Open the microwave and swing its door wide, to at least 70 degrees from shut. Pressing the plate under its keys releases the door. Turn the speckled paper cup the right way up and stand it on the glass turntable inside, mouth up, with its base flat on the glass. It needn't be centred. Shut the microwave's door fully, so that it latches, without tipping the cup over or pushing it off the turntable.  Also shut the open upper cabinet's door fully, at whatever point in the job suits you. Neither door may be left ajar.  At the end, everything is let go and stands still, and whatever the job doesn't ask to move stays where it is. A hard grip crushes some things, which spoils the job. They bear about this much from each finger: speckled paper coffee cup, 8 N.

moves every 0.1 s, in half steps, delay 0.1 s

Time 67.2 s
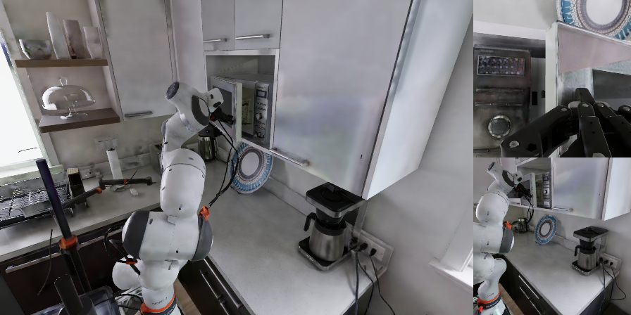C524 R497569508556549567423500564000e458603364

R579464551506502495500
R577464551506502495500
R558462541504502496500
R543460534504502496500
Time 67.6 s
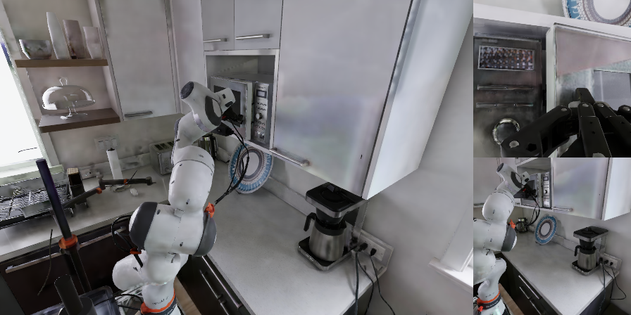C524 R508570513556549567424499564000e460601369

R533458531503502494500
R533460529505502493500
R539462531506502495500
R545464532506502495500
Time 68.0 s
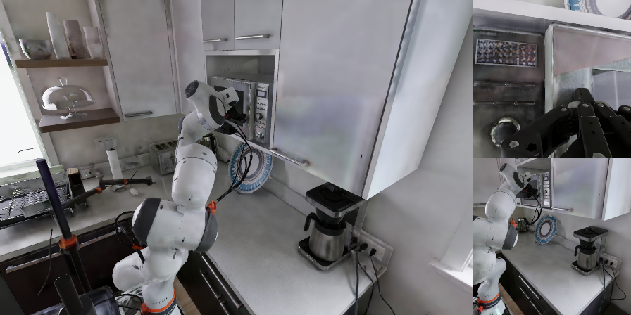C524 R510569516556550567423500564000e461601371

R547464534506502495500
R549464534505502493500
R547464534505502493500
R543464532503502494500
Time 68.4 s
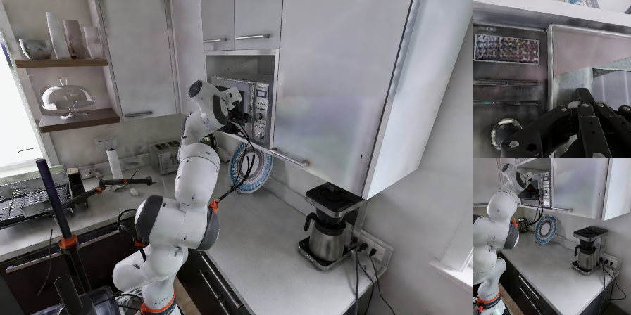C524 R513569517555550567423499564000e462600373

R541464530503502494500
R537464529504504496500
R500500500500500500500
R500500500
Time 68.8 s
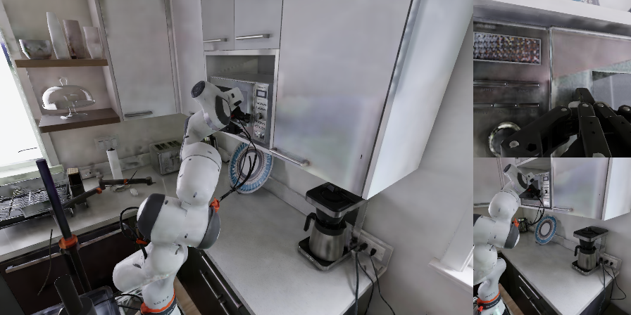C524 R515570519555550567423500564000e462600374

hold
R504496498
R504488496
R488472481502502500540
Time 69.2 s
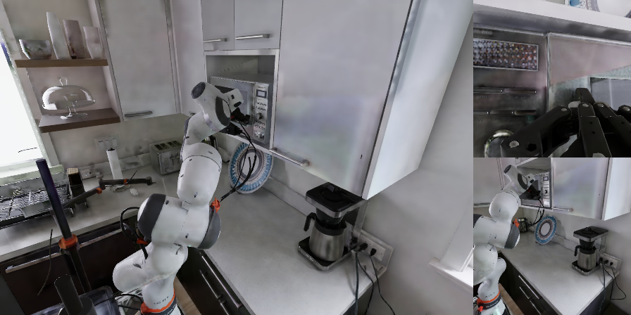C524 R514572519554551567422500563000e463600374

R473458466502502500540
R451436446502502500540
R438418431504502500540
R435400427504502500540
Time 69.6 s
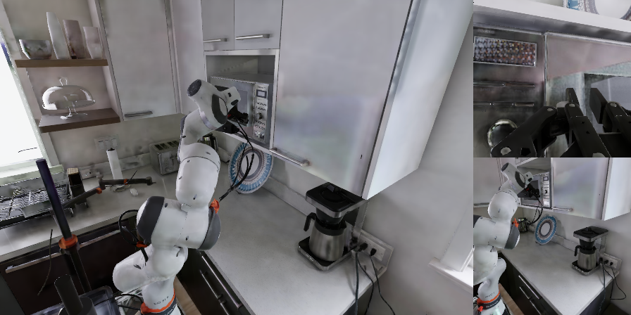C524 R510569516554551567422501563025e462601372

R437392429502502500540
R447398443502502502540
R452406456500500502539
R470434475498500502529
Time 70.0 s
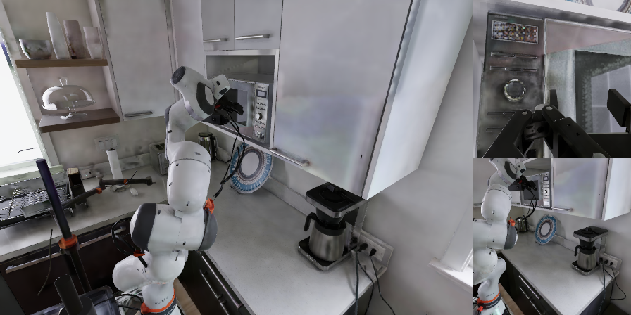C524 R501556505555549567423500563062e460601369

R481456490498500502521
R490472501498502502511
R492480505
R492480505
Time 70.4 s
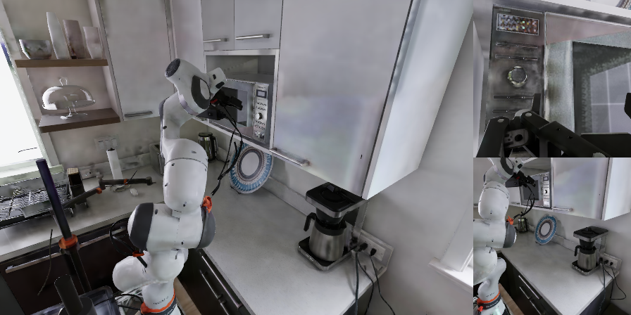C524 R499551503555549567423500563087e459600370

R492480505
R494482503
R498486500
R500492498
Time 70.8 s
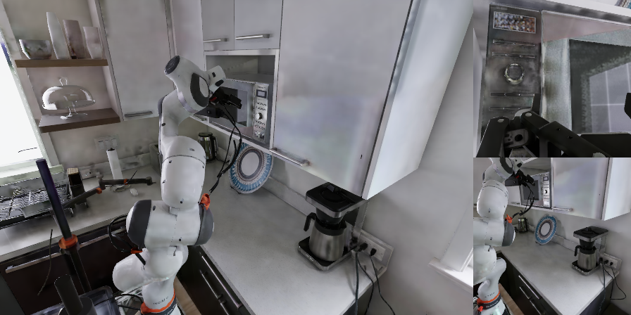C524 R498549503555550567423500563087e458599371

hold
hold
hold
hold
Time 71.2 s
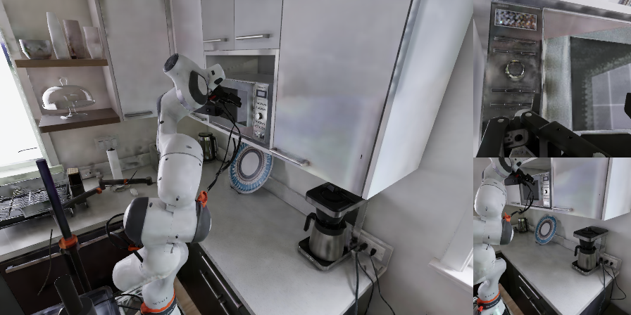C524 R498548503556550566423500564087e456598372

hold
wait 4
R498504500
R496504502
R496504502
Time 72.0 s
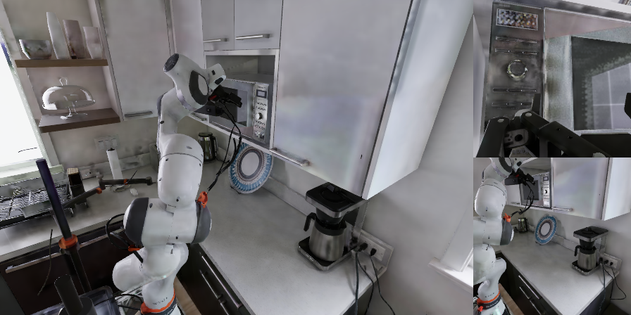C524 R498548503556550566423500564087e456598372

R496504502
R496504502
hold
hold
hold
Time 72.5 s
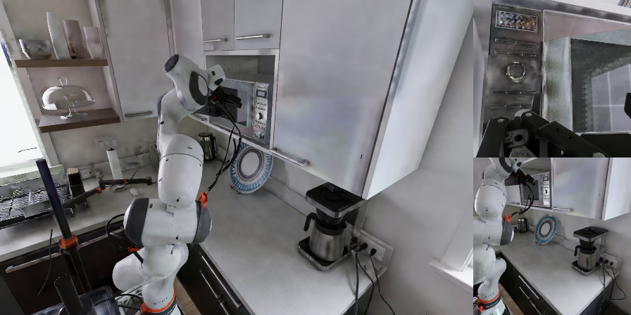C524 R498549503555550566423500564087e456598372

hold
hold
hold
hold
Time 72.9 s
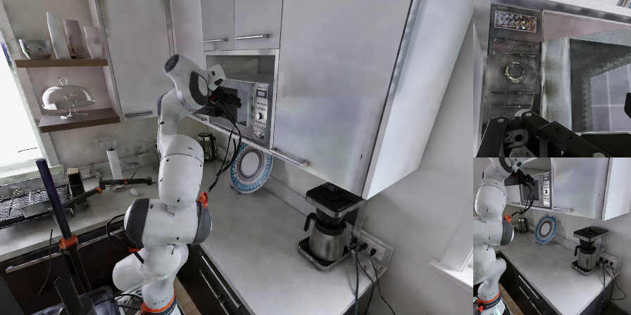C524 R498549503555550567423500564087e457598372

hold
hold
hold
hold
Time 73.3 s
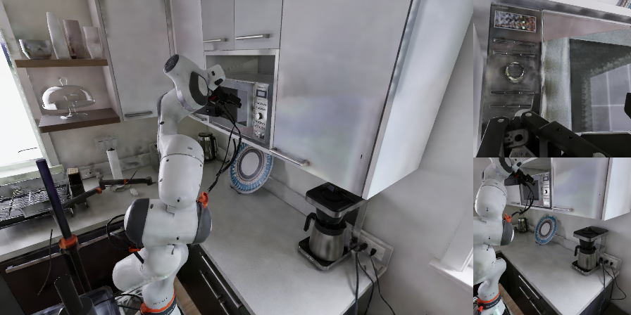C524 R498549503555550567423500564087e457598372

hold
hold
hold
hold
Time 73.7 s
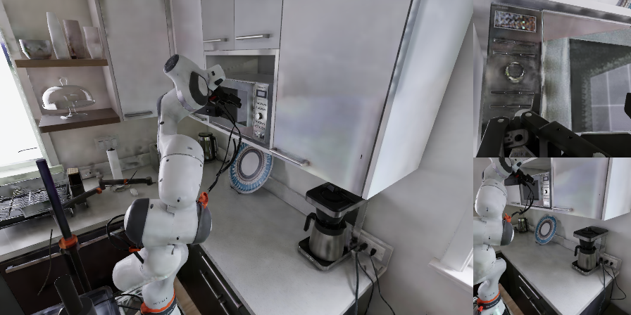C524 R498549503555550567423500564087e457598372

done
